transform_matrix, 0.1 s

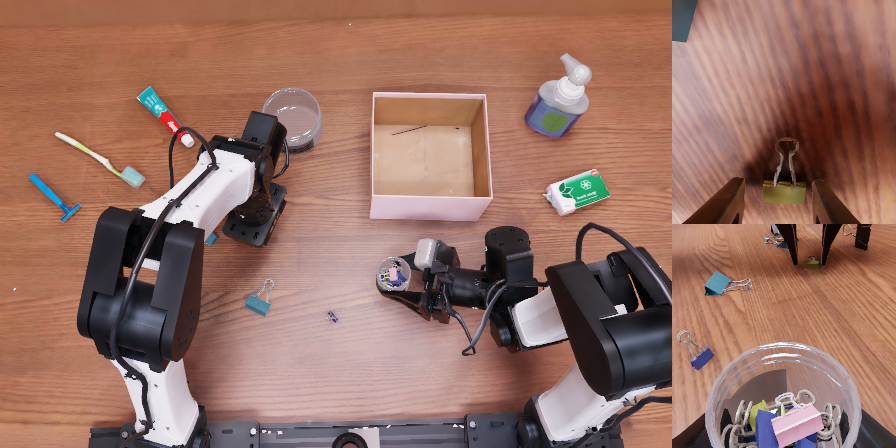R 237 -60 46, 25 90 -35, 95 -29 -9, 50. L 332 152 18, -2 0 -100, 92 -38 -2, 32. Camera 25 32 908, 33 0 -94, -3 -100 -1
right matrix: 0.180 0.952 0.247 0.237 0.312 -0.293 0.904 -0.060 0.933 -0.085 -0.350 0.046; gripper: 0.050
left matrix: 0.383 0.923 -0.024 0.332 0.924 -0.383 0.000 0.152 -0.009 -0.022 -1.000 0.018; gripper: 0.032

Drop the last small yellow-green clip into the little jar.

right matrix: 0.092 0.968 0.235 0.229 0.289 -0.252 0.923 -0.089 0.953 -0.017 -0.303 0.044; gripper: 0.045
left matrix: 0.382 0.924 -0.023 0.332 0.924 -0.382 -0.002 0.150 -0.010 -0.020 -1.000 0.012; gripper: 0.033
